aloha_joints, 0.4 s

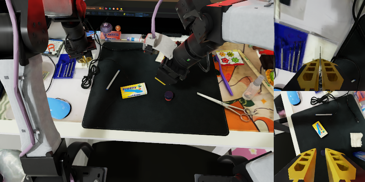R joints 24 86 60 -42 -24 -43, 275 -21 128, 14 51 -85, 95 -30 -2, 21. L joints 4 121 86 -46 -3 -18, 423 259 24, 14 6 -99, 38 -93 0, 3. Camera -81 3 544, 57 8 -81, 8 -100 -4
[0.075, 2.116, 1.499, -0.809, -0.045, -0.311, 0.04, 0.425, 1.502, 1.046, -0.729, -0.422, -0.754, 0.22]

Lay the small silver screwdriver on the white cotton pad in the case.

[0.075, 2.117, 1.499, -0.807, -0.045, -0.312, 0.29, 0.425, 1.502, 1.046, -0.729, -0.422, -0.754, 0.23]
